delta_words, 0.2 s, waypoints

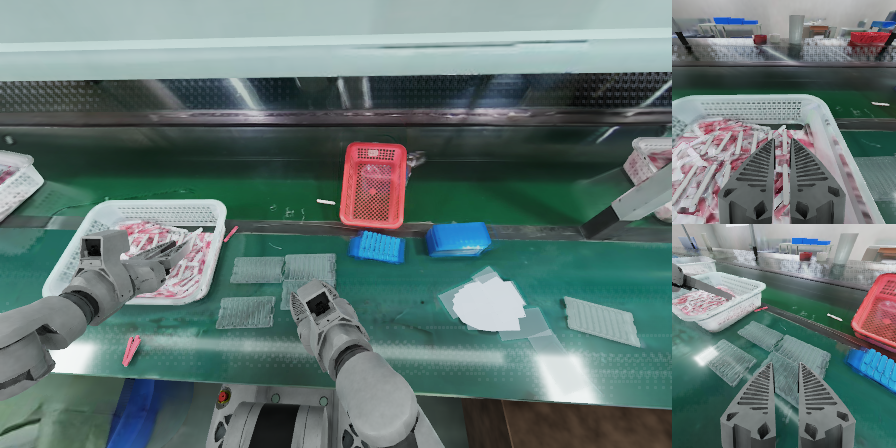R -89 569 182, -39 67 63, 85 0 53, 44. L -399 548 288, 2 66 75, 100 0 -3, 27. Camera 611, -4 85 53, 100 4 0

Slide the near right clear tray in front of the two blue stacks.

R left 5 down 4 away 3 tipaway 0 open 1 L right 1 down 4 away 4 tipaway 0 close 1
